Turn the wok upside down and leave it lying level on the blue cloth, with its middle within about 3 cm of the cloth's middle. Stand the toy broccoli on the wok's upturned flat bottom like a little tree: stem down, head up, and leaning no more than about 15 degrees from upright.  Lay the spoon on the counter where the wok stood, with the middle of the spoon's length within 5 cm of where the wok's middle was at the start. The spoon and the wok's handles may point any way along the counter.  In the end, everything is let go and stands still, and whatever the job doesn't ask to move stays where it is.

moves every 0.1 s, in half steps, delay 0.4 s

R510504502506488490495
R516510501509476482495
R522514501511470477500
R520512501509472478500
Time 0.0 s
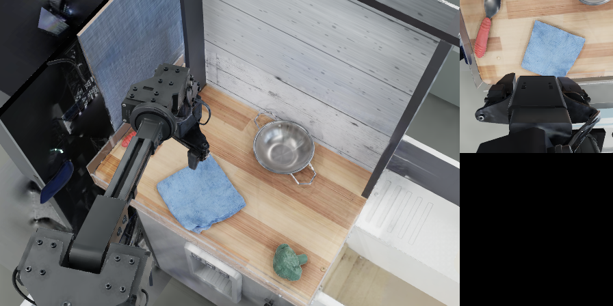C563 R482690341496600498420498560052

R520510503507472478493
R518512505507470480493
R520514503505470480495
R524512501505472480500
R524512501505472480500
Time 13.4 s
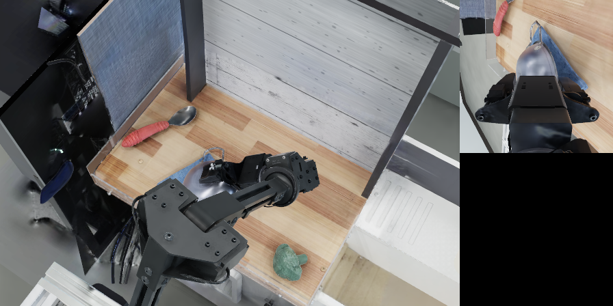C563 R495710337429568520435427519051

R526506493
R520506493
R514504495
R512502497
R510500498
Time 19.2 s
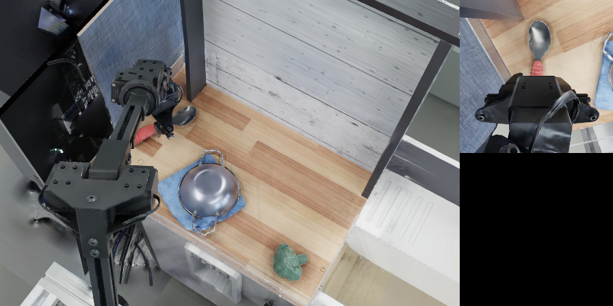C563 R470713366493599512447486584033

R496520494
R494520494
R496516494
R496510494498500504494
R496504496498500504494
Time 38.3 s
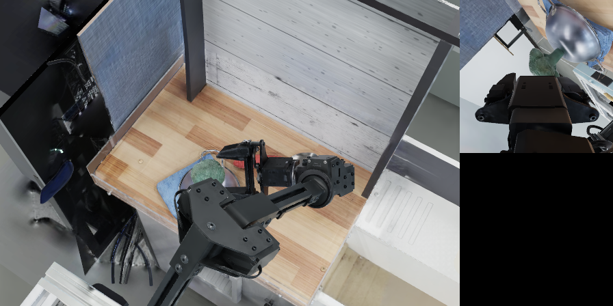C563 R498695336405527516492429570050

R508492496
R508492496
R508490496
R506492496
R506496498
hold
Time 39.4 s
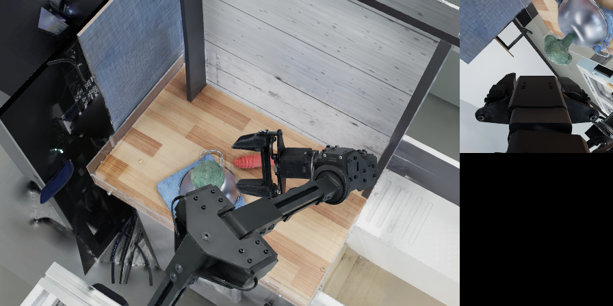C563 R502688335406528517491428569050

hold
hold
hold
hold
hold
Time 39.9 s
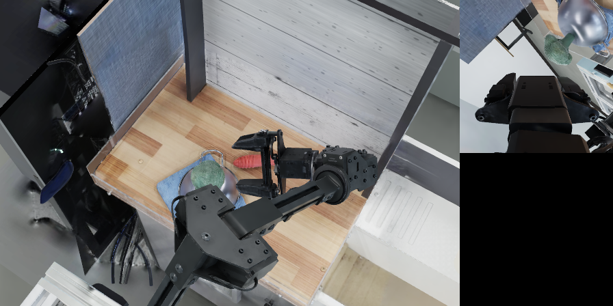C563 R502688335406528517491428569050

hold
hold
hold
hold
hold
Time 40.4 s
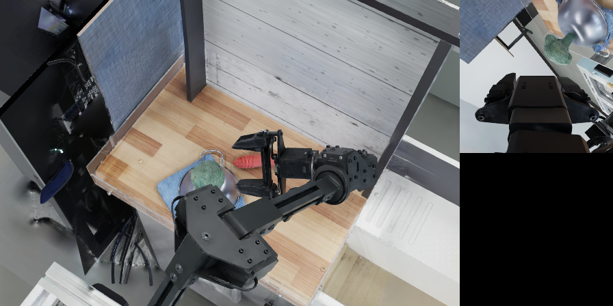C563 R502688335406528517491428569050

done
